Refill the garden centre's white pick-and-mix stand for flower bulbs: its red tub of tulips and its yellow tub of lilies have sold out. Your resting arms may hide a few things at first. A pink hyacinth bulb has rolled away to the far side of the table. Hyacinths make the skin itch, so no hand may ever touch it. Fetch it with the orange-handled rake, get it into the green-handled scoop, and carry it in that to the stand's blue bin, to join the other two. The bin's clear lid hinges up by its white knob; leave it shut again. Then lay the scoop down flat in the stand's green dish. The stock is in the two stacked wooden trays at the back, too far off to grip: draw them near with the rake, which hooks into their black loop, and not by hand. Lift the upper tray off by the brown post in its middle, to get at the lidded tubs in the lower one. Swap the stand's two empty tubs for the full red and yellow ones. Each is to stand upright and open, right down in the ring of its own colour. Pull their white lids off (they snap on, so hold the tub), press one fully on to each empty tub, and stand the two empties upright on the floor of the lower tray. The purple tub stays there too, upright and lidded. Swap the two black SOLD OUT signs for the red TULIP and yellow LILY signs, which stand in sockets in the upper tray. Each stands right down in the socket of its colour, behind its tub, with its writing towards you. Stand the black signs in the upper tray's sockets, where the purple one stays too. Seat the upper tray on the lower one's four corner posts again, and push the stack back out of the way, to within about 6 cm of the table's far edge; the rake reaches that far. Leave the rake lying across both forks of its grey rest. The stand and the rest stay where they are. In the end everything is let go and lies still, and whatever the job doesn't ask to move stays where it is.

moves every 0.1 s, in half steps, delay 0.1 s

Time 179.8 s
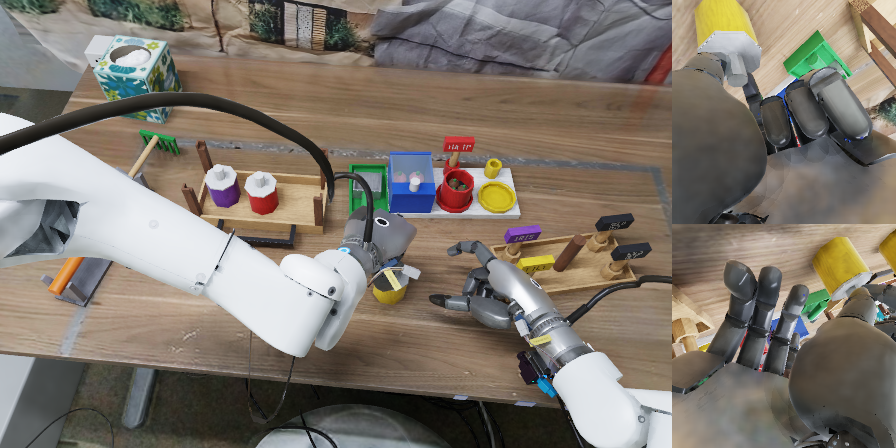C558 R540680336411522540542505591074e626599238 L520682340497600509518491598014e430582305

R486506501
R474512505
R445524508
R427534512
R425536510
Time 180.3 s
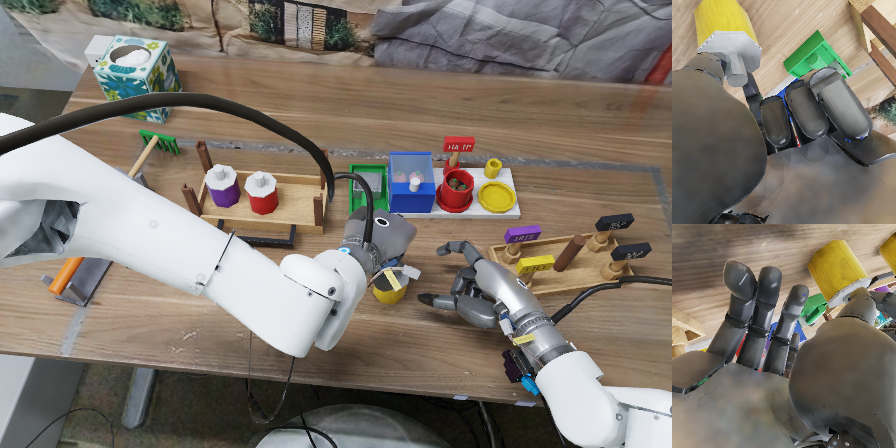C558 R532684338411522541543504590074e623604243 L520682340497600509518491598014e430582305

R435536509
R455532509
R465530508
R479522506e480526502
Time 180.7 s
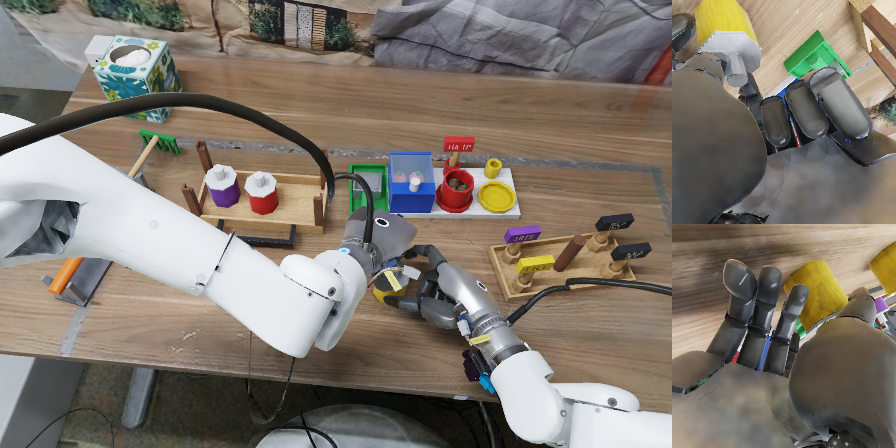C558 R522690340411522540542505591074e617611248 L520682340497600509518491598014e430582306

R484514504e485522495 Le506488503
R492508501500500500460 Le506488503
R496504500500500500460
R500502500500500500460
